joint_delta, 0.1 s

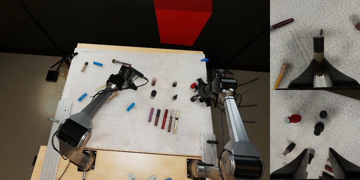R joints 0 93 -78 72 -2 55, 366 -279 131, 13 3 -99, -94 -33 -13, 39. L joints -23 107 -75 37 -1 -5, 442 100 64, 42 -18 -89, -49 -87 -5, 12. Camera 80 47 904, 35 2 -94, 8 -100 1

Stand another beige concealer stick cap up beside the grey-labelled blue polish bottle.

R559472511510472559501 L457426648294504505488
